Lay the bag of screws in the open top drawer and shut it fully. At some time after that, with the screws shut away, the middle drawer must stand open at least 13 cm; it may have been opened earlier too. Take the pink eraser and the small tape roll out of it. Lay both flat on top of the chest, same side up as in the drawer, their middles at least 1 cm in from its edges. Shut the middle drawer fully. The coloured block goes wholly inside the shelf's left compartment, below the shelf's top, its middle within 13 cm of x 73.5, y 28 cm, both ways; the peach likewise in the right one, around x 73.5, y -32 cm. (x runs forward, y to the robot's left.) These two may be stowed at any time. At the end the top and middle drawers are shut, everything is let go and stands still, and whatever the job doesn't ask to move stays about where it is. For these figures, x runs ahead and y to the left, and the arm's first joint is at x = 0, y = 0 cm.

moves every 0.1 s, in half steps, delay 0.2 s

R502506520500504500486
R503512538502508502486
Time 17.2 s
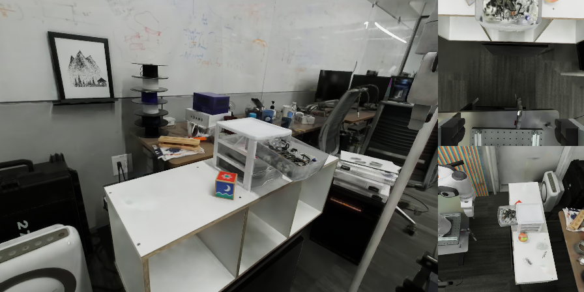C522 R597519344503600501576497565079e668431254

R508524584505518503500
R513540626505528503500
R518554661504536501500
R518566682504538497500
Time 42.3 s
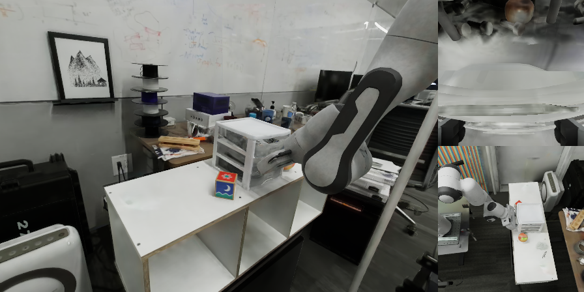C522 R550577403463579549579500561078e606458331

hold
hold
hold
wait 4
R504498499498500500495
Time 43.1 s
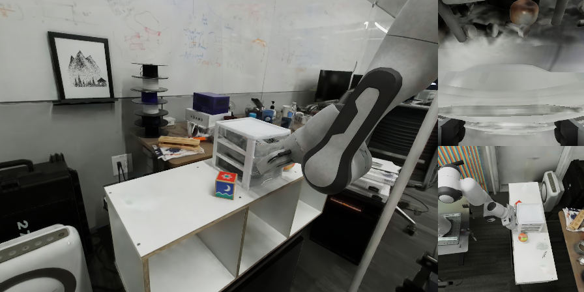C522 R549577403462579548579500562078e606458331

R504498499498502500495
R504498499498502500494
R504498499500502500494
R504498499500502500495
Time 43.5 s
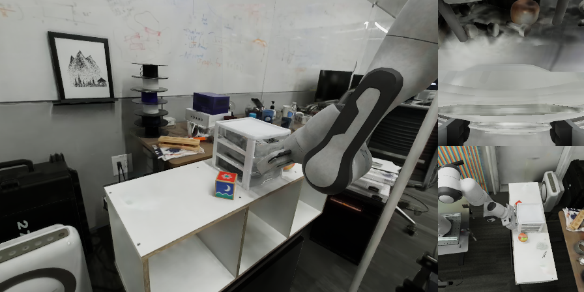C522 R549577402462579548579500562071e606458331

R504498501500502500494
R504498501500502500494
R504498501500502500494
R504500499500502500494
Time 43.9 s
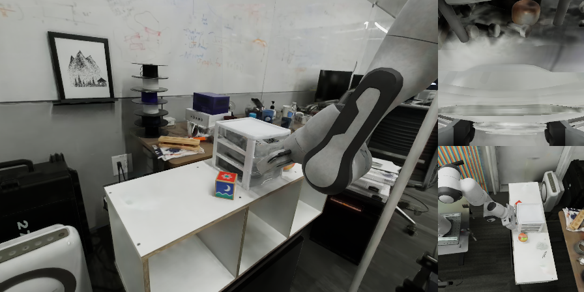C522 R549577402462579548579500562052e606458331

R504500499500502500494
R504500499500502500494
R504500499500502500495
R504500499500502500495
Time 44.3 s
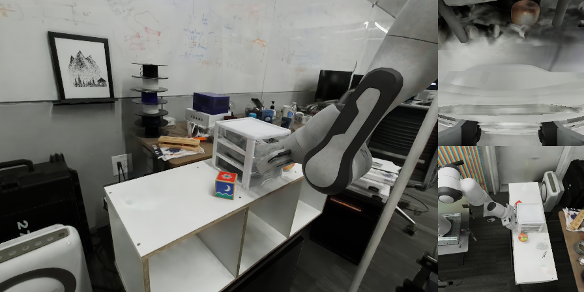C522 R549577402462579548579500562050e606458331

R512500490498502498507
R519500480
R535500461495502497500
R550500442493502495500
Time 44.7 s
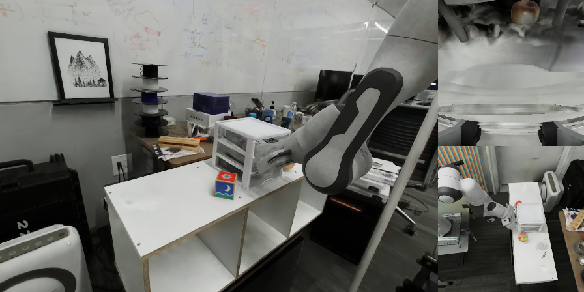C522 R549577402462579548579500562050e607457331

R562500427491502494500
R570500418488502492500
R573500413488502490500
R573500411486502490500
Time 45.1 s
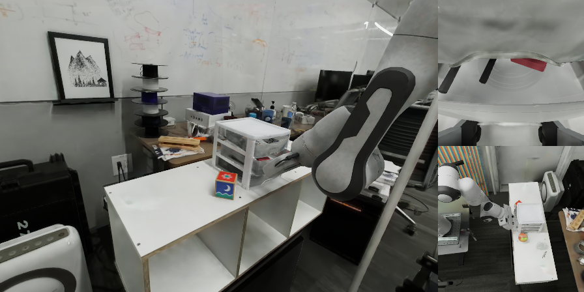C522 R555577395462579548579500562050e608454329

R573500413488502490500
R571500413488502490500
R565500423488502492500
R557500432490502492500
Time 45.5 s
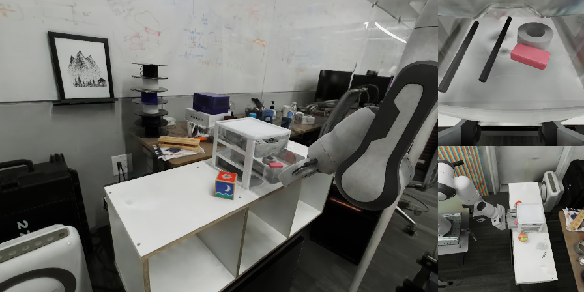C522 R563577384465582544578500562050e611449326

R547500446491502494500
R539500456493502493500
R527498471493502495500
R519498480495502497500
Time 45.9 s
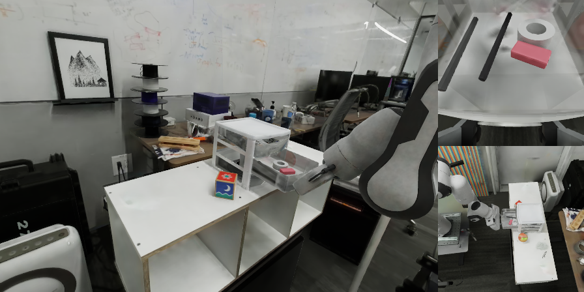C522 R569577376467584542578500562050e613446323

R514498487
R511498492
R511498492
R511498492
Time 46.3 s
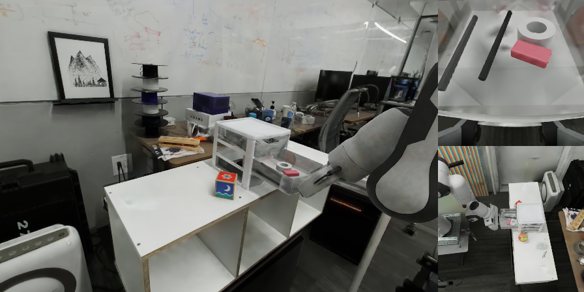C522 R571577375467585541578500562050e613445322

R511498492
R511498492
R511498492
R509498494
R507498497
R504498499
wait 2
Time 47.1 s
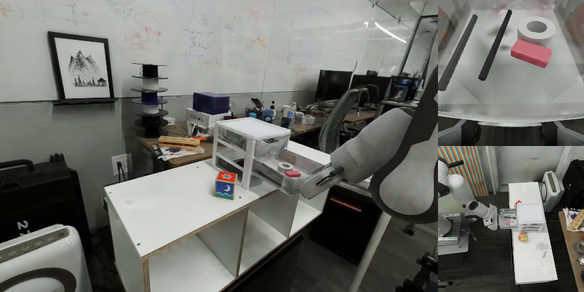C522 R572577374468585541578500562050e614445322

hold
hold
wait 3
R501498504
R501498504
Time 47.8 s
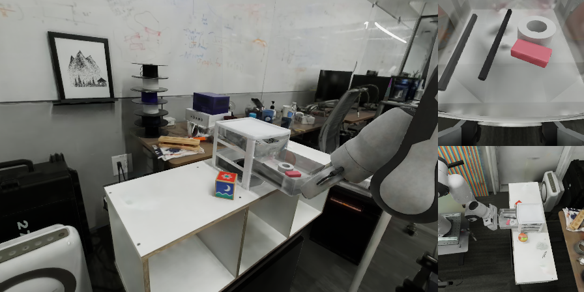C522 R572577373468586540578500562050e614445322

R501498504
R501498504
R501498504500502500515
R501498504500502500515
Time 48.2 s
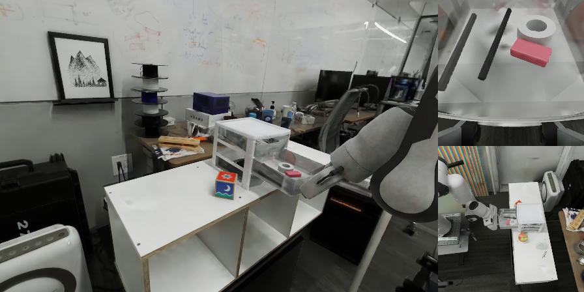C522 R572577373468586540579500562050e614444321

R501500504502498500510
hold
hold
hold
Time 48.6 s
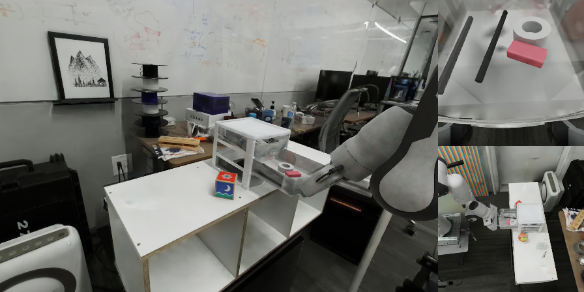C522 R572576374468586540580502560065e614444321

R504490489497496494500
R511476482492496489500
R516446477480496481500
R518416474473496477500
R508396490469498473495
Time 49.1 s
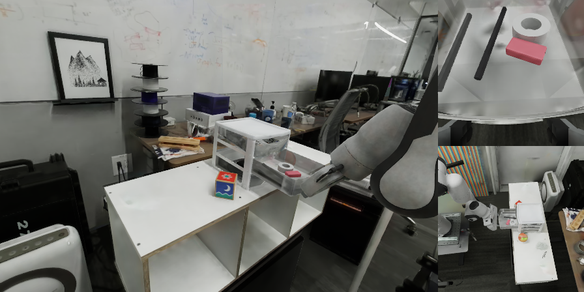C522 R573576373472589536580501559065e618441317

R499386504466500472495
R478416535465508476500
R458450561465516478500
R445492588468526482500
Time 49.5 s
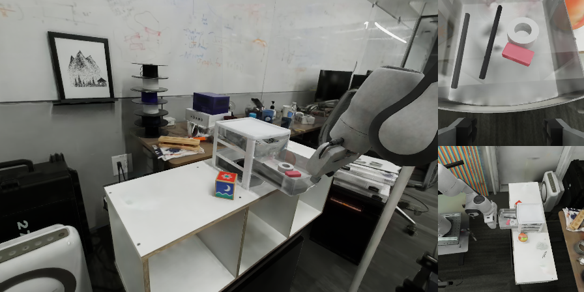C522 R575561373486597519582501558058e627432306

R438524605470530481500
R441544599477526484500
R445552588481520485500
R457550561488512490500
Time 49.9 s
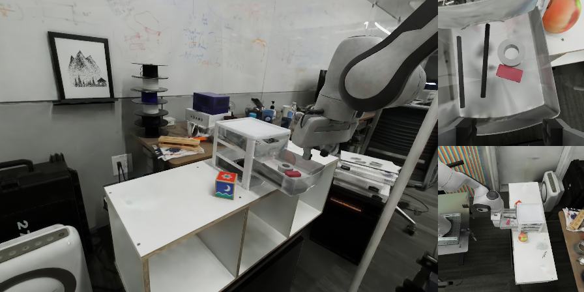C522 R570554384496600505589502545058e626432306

R469540538493506493500
R477530521
R484520511
R485516509
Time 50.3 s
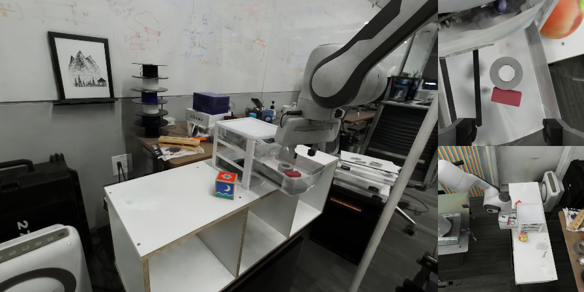C522 R567559391500600500592500540058e620437313

R485514509
R485514509
R485516509
R485516507
R487516507
R487516507
R487516507
R487516507
R487516507
R487532508500500500495
R487548507500498500495
R491558506500498500495
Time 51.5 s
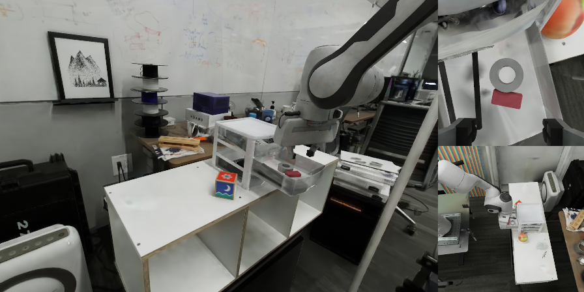C522 R566560391500600499592500539057e619438314

R491564508
R491556508
R491546508
R489528506503496504500
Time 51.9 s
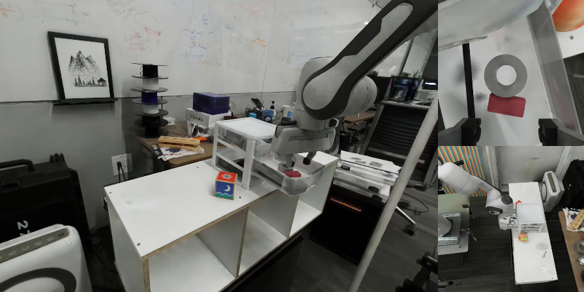C522 R566568391501600498592499538050e616441317

R489514504503494504500
R489504504505494503500
R491500504505494503500
R493500503505494503500
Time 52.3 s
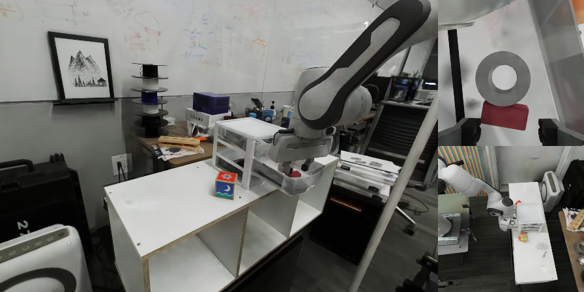C522 R566571391502600498592499538050e614443319

R494500503503496504500
R494502503503496504500
R494502503503496504500
R494502503503496504500
R494502503503496504500
R494502503503496504500
R494502503503496504500
R496502501
hold
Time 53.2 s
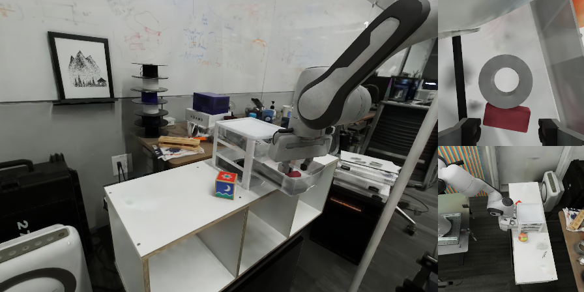C522 R565571392501600499592500539050e613443319

hold
hold
hold
R502508498
R502512498
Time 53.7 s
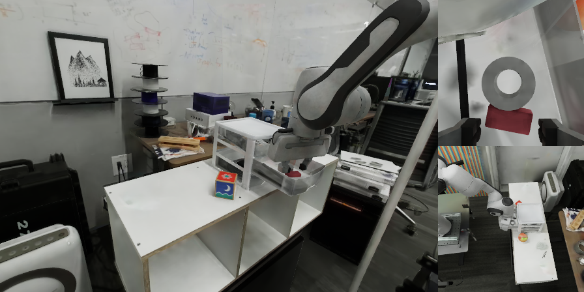C522 R565571392500600499592500540050e613443319

R502516498
R502518498
R502518500
R502516500
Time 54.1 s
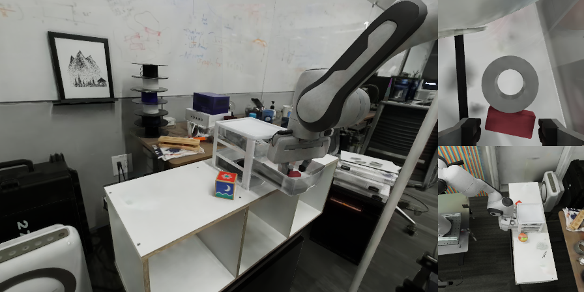C522 R565573391500600499592500540050e613444319

R502512502
R502506502
hold
hold
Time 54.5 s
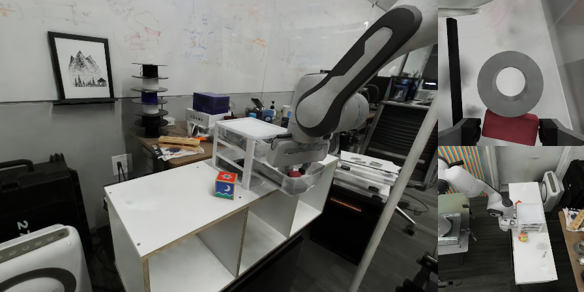C522 R565575391500600499592500540050e612445320

hold
hold
hold
R500498502500500500495
R500498502500498500495
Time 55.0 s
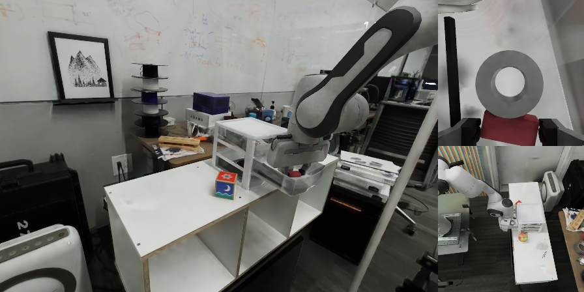C522 R565575391500600499592500540050e612445321

R500498500500498500494
R498498500500500500494
R498498500500500500495
R498498500500500500495
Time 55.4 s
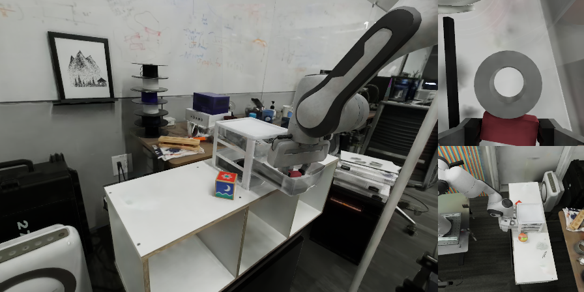C522 R565575391500600499592500540046e612445321

R500480500500500500507
R500462500
R502430498
R507400493
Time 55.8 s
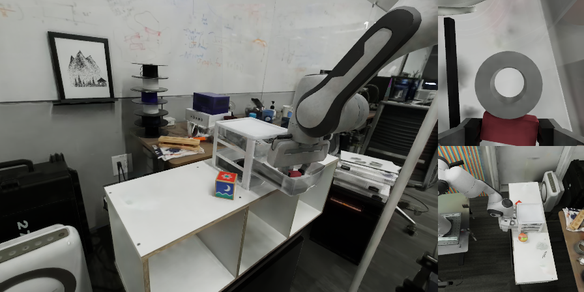C522 R565575392500600499592500540045e613444320

R510392488
R515392485
R519424484
R521454484501500494500
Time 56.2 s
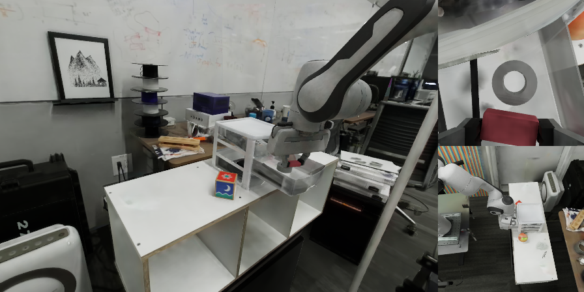C522 R563563393497600499591503540045e616441317

R523480483500500492500
R523492483500500492500
R522494486500500492500
R520492488500500492500
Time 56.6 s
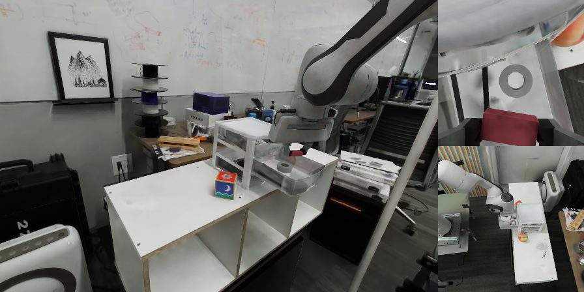C522 R563559392496600499592504540045e618438314

R519490490500500492500
R519490490500500492500
R519490490500500492500
R519490490500500492500
R519490490500500492500
R516488489501500494500
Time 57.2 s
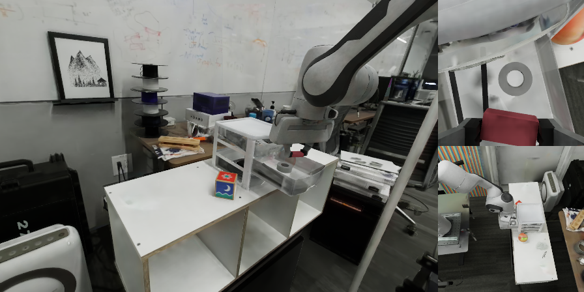C522 R564559392497600499591503540045e619438314

R510488488
R504490489
R500492492
R500494492
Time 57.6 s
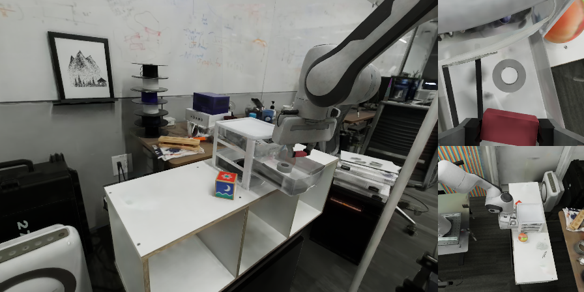C522 R566558392499600499591501541045e619438314

R501496494
R501496494
R499496494
R499496494
R499496494
R499496494
R499496494
R501496496
R501496496
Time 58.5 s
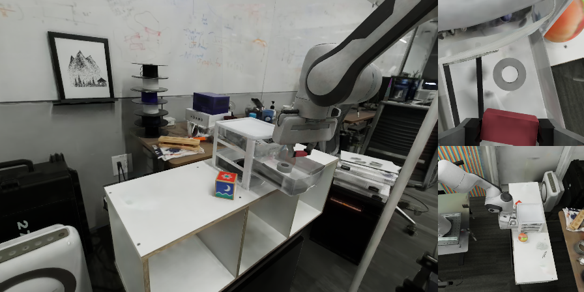C522 R565558391500600499591501541045e619437313

hold
hold
hold
hold
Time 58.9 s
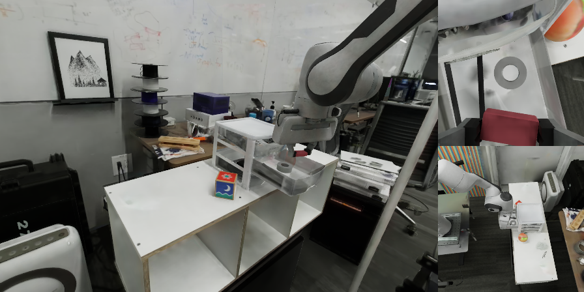C522 R565558391500600500591500541045e620437313

hold
R496478501
R493458503
R483418507
R474386513
R449380530
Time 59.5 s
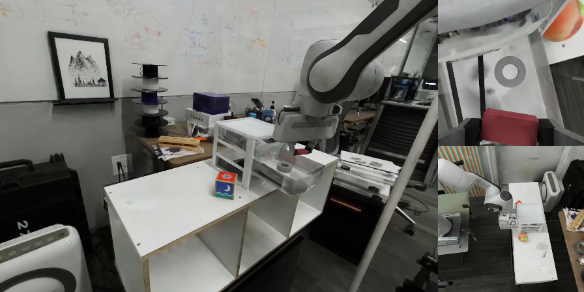C522 R565554390500600499591500540045e621435311

R425390545
R400432562
R380474575
R368512586
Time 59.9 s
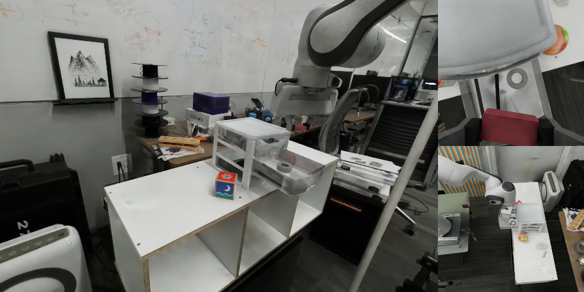C522 R558534394499600500592501540045e622434308

R359540594
R381572581
R405592567
R435592545
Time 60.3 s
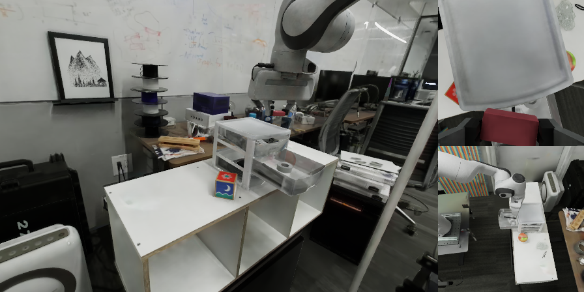C522 R543533403500600501592499540045e615440314

R459578530
R469548520
R473526517499502506500
R474514515500502508500
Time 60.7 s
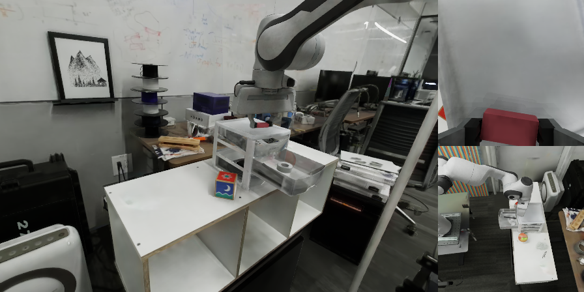C522 R538544407504600500591497541045e607448320

R476512515500500508500
R478514512499500506500
R478516512497500507500
R478516512497500507500
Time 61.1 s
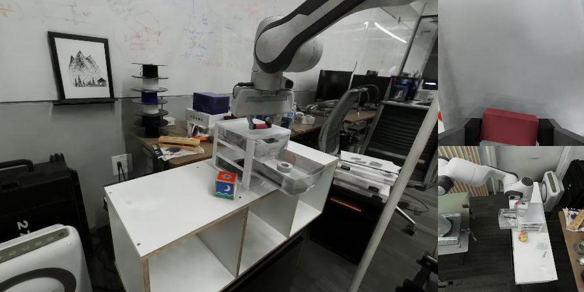C522 R537544407503600500591497540045e607449321

R478516512497500507500
R479516510497500507500
R479518510497500507500
R481518510497500507500
R481516510497500507500
R483514509497500507500
R483514509497500507500
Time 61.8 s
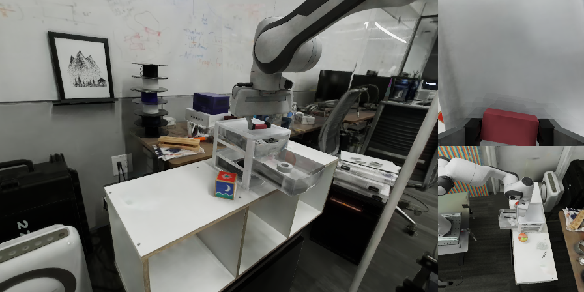C522 R537544407503600500591497540045e606449321

R483514509497500507500
R483514509497500507500
R483514509497500507500
R483514509497500507500
R485514509497500507500
R490510510
R495506507
R497500505
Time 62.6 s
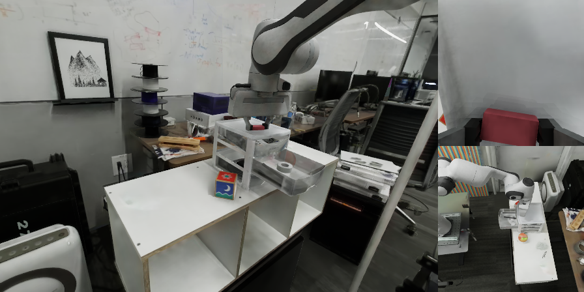C522 R535546408502600499592499540045e606450322

hold
R498498500500498502514
R500498500500498502514
R500500500500498502510
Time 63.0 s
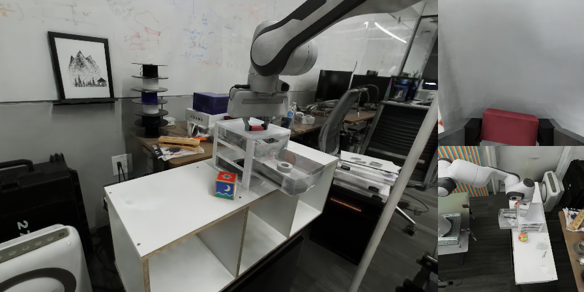C522 R535546409501600500592499539049e605451323

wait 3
R502480498
R505460495
R531440480505492505495
R558426463512484508495
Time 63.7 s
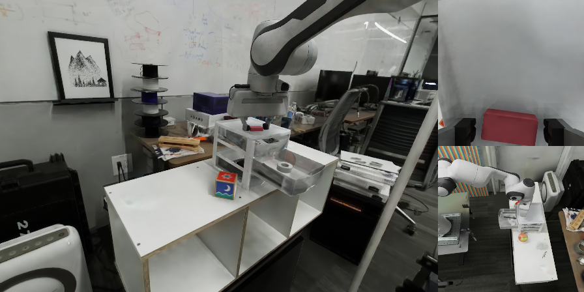C522 R534545409501600500592499539059e606450322

R595438442519476513494
R628458421525470514494
R642496412529468515495
R643526408534466516494
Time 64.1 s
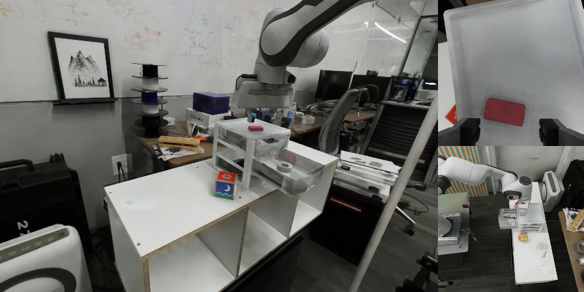C522 R539538408493599508588502547045e612443318

R610564424531474514494
R573592444529482513495
R536606465520490510496
R511610482516494509494
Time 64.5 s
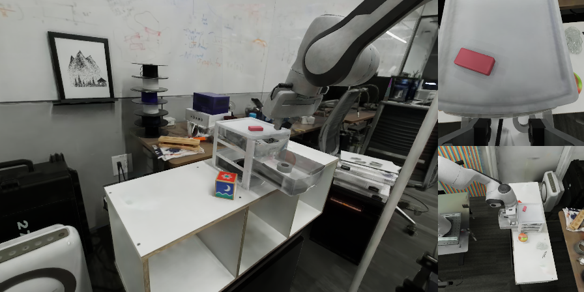C522 R555545400482596523581501558036e621436312

R499600494509496506500
R496592503507498503506
R497576505
R495562507
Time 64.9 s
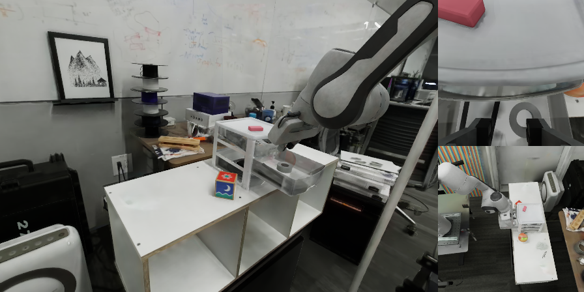C522 R556560398478593529580501560029e617440316

R495536505
R494518503
R496506501
hold
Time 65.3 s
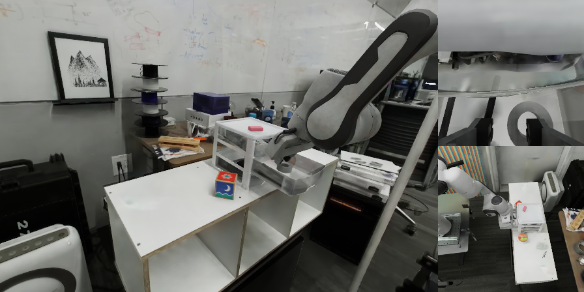C522 R556568399478593530580500559029e614444320

hold
hold
hold
hold
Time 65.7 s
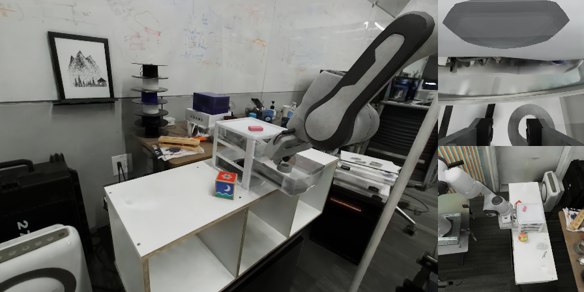C522 R555567399478593530580500560029e613444321

R504502497
R504502497
R504502497
R504502497
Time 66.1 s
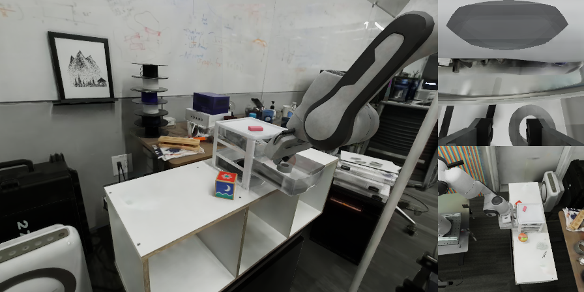C522 R555567399477593530580500560029e613444321

R504502497
R502508498
R502514498
R502518498
R500520498
R500520500
R498518500
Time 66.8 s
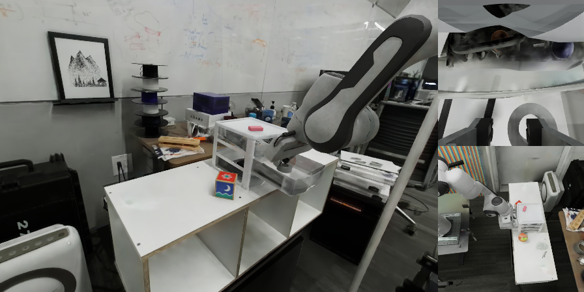C522 R556570399478593530580500560029e613445322

R498512502
R498506502
R496502503
R496498503
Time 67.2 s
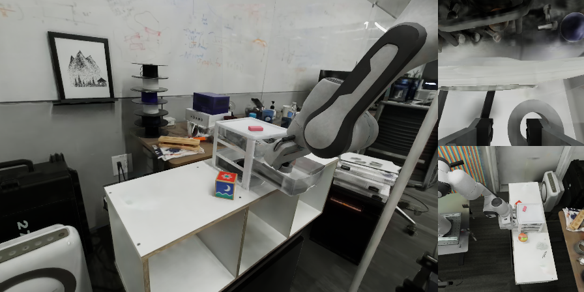C522 R556572398478593530580500560029e612446323

R496498503
R496498503
R496498503
R496498503
R496498503
R496498503
R496498503
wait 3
